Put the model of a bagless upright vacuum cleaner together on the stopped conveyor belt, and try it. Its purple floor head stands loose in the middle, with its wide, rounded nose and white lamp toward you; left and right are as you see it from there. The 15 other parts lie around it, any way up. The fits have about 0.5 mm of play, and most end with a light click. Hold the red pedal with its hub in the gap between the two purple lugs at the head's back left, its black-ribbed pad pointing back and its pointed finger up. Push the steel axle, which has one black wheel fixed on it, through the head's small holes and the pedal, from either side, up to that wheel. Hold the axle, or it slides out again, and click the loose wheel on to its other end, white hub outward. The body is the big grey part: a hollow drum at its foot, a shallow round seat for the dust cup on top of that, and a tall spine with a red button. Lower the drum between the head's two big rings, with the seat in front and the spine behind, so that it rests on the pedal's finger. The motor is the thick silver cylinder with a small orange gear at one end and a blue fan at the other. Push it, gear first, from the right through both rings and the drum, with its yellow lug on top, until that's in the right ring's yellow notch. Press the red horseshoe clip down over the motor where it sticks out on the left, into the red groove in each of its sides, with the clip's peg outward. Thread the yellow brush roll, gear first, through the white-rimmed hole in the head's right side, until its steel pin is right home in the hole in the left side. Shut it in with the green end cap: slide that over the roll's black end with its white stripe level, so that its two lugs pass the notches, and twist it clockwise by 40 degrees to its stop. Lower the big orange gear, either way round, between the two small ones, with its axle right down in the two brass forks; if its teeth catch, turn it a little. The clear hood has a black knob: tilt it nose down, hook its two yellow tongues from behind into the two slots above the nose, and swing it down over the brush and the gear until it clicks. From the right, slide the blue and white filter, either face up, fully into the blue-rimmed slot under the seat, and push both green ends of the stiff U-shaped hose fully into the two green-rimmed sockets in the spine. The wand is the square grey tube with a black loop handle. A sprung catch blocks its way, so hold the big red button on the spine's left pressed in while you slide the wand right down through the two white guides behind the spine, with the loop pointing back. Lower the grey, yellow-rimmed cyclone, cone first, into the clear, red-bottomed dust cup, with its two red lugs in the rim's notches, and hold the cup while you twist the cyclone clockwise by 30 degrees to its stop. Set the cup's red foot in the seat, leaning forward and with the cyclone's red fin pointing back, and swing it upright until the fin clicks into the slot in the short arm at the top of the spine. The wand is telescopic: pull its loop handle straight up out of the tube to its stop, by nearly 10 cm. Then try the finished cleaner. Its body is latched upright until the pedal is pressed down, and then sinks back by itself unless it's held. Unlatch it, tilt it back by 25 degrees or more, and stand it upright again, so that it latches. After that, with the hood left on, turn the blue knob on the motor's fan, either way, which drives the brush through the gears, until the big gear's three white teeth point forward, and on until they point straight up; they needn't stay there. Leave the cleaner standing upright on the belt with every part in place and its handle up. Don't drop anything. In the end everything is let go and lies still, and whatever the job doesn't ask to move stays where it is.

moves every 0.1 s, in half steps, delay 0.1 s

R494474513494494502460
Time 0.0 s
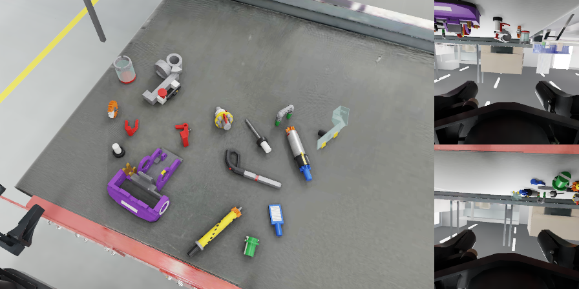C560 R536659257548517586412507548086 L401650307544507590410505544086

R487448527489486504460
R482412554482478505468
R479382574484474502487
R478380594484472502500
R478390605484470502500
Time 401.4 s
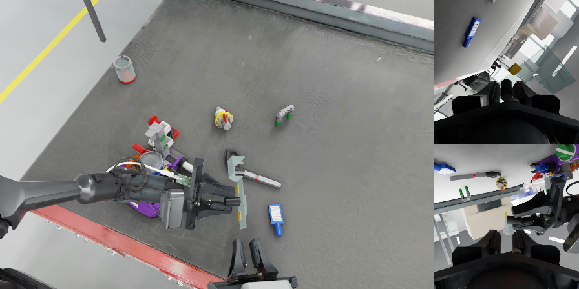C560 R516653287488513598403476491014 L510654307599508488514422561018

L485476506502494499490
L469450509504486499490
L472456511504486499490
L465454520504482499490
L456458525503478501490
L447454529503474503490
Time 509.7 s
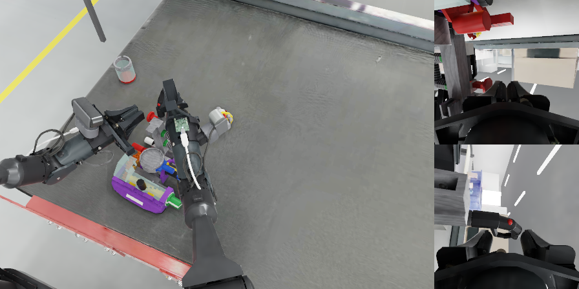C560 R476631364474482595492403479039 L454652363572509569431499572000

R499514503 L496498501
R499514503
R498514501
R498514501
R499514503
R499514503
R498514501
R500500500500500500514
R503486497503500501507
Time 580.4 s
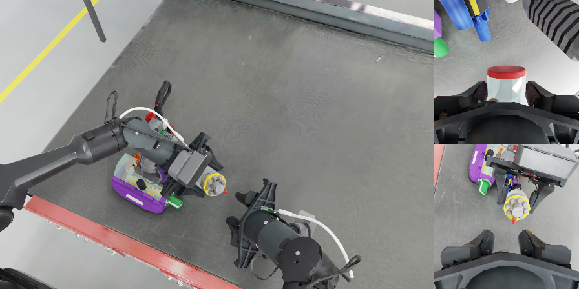C560 R512650301465574558527449582032 L498666323565575488555464575052

R543490488510480453500 L514492503500486496490
R543490490512480453500 L526488507501476491490
R543490490511478451500 L533488507500470489490
R546490491511478451500 L536484510501466485490
R548492490511480451500 L537478512502462482490
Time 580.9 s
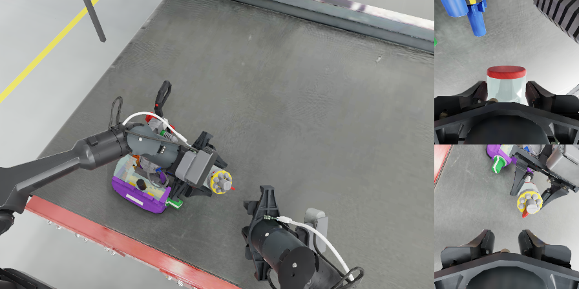C560 R518649297476579557501442581032 L502666325569573496544462581052

R548494490511480451500 L538474516500458478490
R548496492511480449500 L541470517502456476490
R551496493511482449500 L539468517501454474490
R552496495512482448500 L537464518502454471490
R552494495512482448500 L533462520503456469490
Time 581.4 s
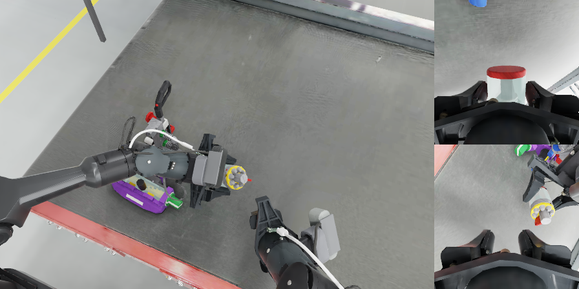C560 R524649291491582557470443576032 L511666326575564517512462592052

R554494495512480448500 L531460520506458466490
R556492496512480446500 L530460517505460464490
R557490498514480446500 L527462513505462462490
R557488498514480446500 L525466510504464460490
R557488498514480446500 L524470506504466460490
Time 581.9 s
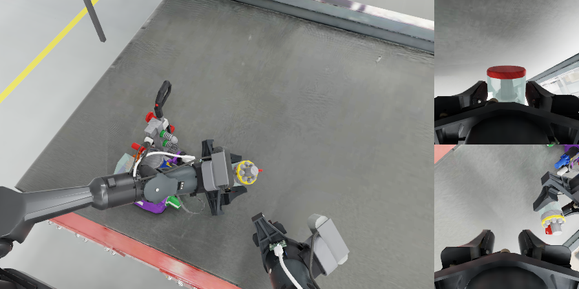C560 R530649286504580560444452567032 L517664327579549535479467592052

R557486498514480446500 L520474501505468457490
R557486498513480444500 L518474495506470455490
R558484500513480444500 L515472490508472452490
R558484500513482444500 L515470484509476452490
R559484499513482444500 L511468479510482453490
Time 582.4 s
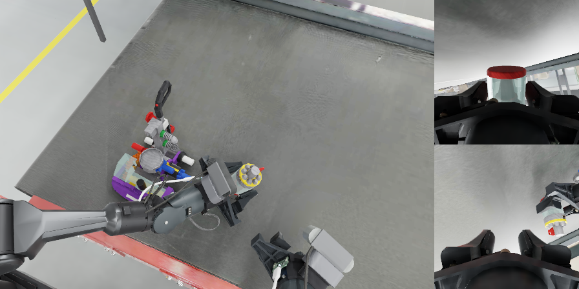C560 R537649282516574565422468554032 L520667324579534551452483586052

R557482498513482444500 L508466476511486455490
R555480498514482446500 L504470471511488455490
R553478499515482449500 L502472467512492457490
R550478502513486456500 L503478469514496463490
R545480506510492464500 L503480475515498471490
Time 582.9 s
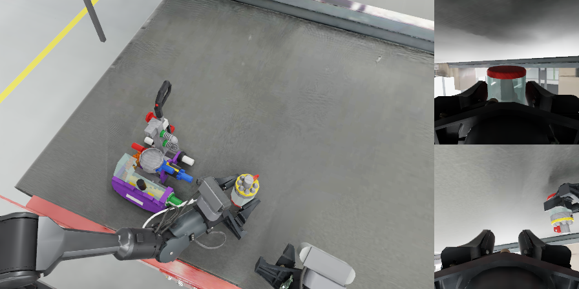C560 R542649279524565573409489539032 L520672319578520560439500579052

R539482507509498473500 L506476481517500477490
R536484505507502480500 L506468483518504480490
R533486507507504485500 L506464487520504484490
R531488509506506487500 L505464490520504486490
R529490508505508490500 L507466489521506488490
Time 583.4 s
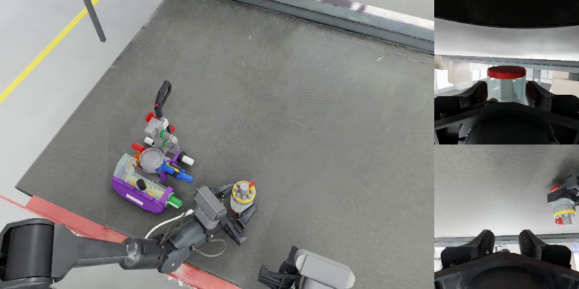C560 R544648278525561575406497534032 L519677318577517562437505577052

R529490508505508492500 L508468488521506488490
R527490509505508492500 L508468488519506488490
R527490509503508492500 L508462486521506488490
R523492509504506494500 L510454486521508488490
R517494506502504495500 L510450488523508487490
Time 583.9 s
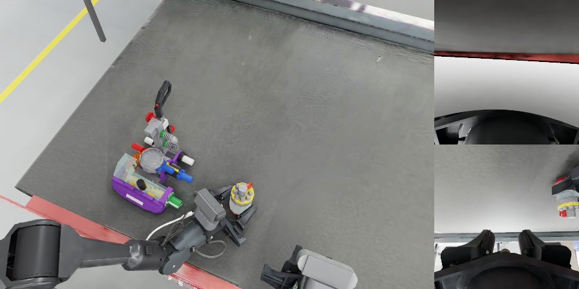C560 R546646279529558576407499537032 L519680318576518562436506577052

R510496505 L510448488522508490490
R505496502 L510450488522508490490
L510448488522508490490
L508452488522506490490
L507460491516506492490
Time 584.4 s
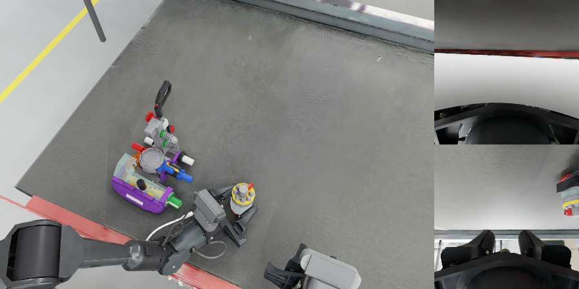C560 R548646279531557576407500538032 L519678317577514562437504578052

L504470494511504494490
L502480499505502496490
L499488503
L499496503
hold
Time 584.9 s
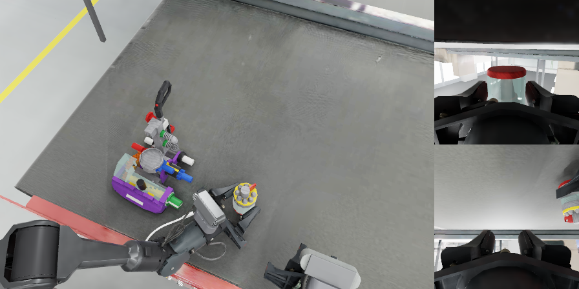C560 R548646279531557576407500538032 L520674316579508560440502580052

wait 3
L499508503
L499514503
L497520503
L496528501499498503490
L498528501
L498530501
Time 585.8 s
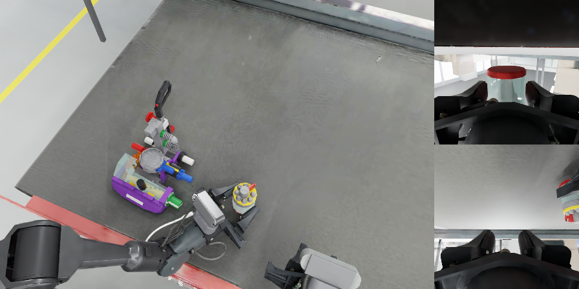C560 R548646279531557576407500538032 L520675316579508561439501579052

L498530501
L498526501
L498528501497500503490
L498528501
L498526501
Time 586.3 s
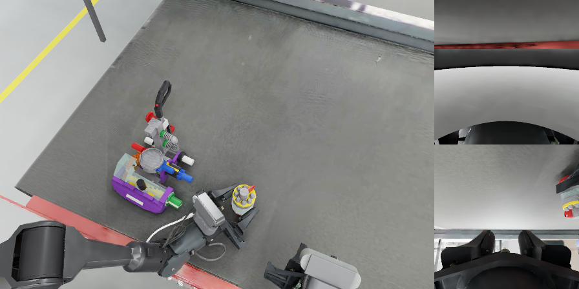C560 R548646279531557576407500537032 L520677317579508561439500579052

L498524501
L498518501
L499516503
L499514503
L499514503
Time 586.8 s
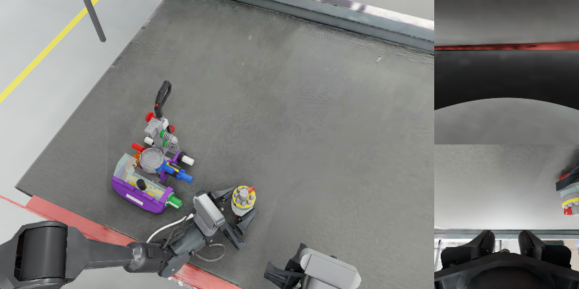C560 R548646279531557576407500537032 L520679316579509561439500579052

L498512501
L500506500
hold
hold
hold
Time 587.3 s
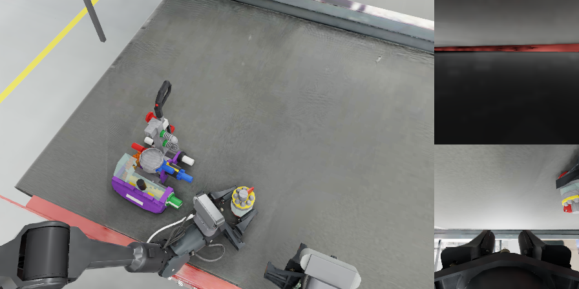C560 R548646279531557576407500537032 L520680317579510561439501579052

L500502500500500500514
L500502500500500500512
L500502500500500500510
L500506500
L490508491
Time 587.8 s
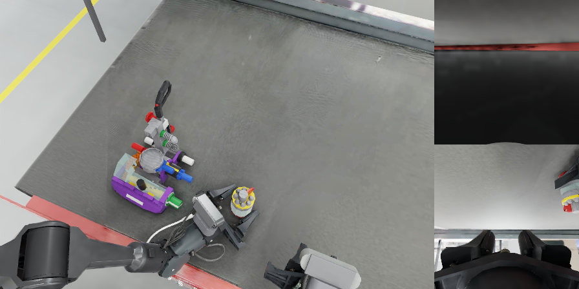C560 R548646279531557576407500537032 L520680317579509561439501579062

L481508484
L472508476
L470500473
L470494473498500501500
L474494478
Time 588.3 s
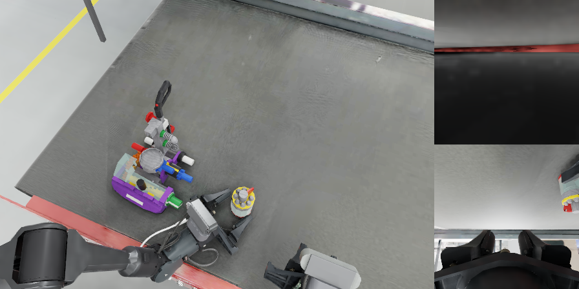C560 R548646279531557576407500537032 L515681313579510560439500579062

L478496481
L483498489
L486498490
L486494490
L483494489
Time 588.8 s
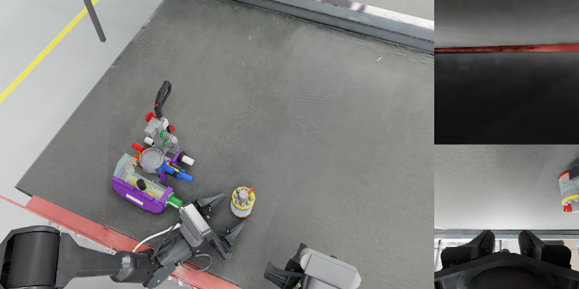C560 R548646279531557576407500537032 L512680311579510560439500580062

L482494487499498498500
L486496490
L490498495
L492502497
L493502498
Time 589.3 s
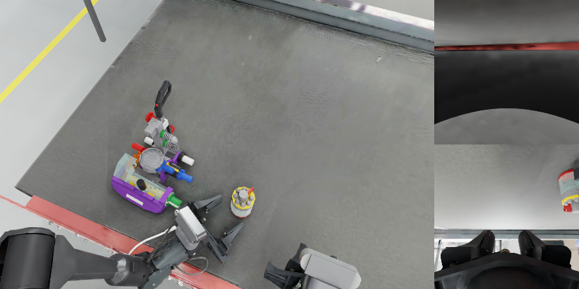C560 R548646279531557576407500537032 L511679309579509560439500580062

L493504498
L495504498
L496504500
hold
hold
